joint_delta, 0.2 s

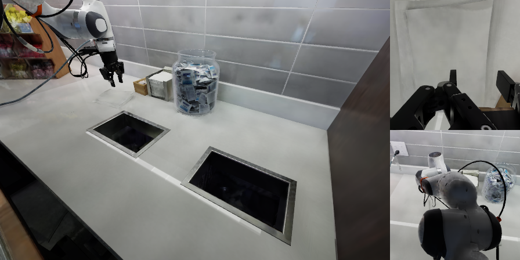R joints -3 41 28 -84 -22 122 106, 683 232 75, 1 1 -100, 97 24 2, 55. Camera 227 -578 403, 66 43 -61, 56 -83 2

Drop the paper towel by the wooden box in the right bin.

R528573483559480500502500
